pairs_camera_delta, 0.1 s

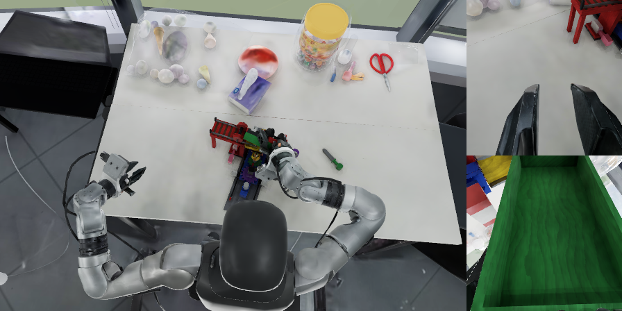R 107 -51 881, -18 -58 80, -83 -34 -43, 70. L -261 32 871, 48 -45 75, 82 53 -20, 25. Camera 993, 2 -39 -92

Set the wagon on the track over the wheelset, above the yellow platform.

R: position x=-15 y=-6 z=+15 rotation rx=+5.0 ry=+0.1 rz=-3.8 grip=-16 | L: position x=+0 y=+0 z=+0 rotation rx=+0.0 ry=+0.1 rz=+0.1 grip=+1
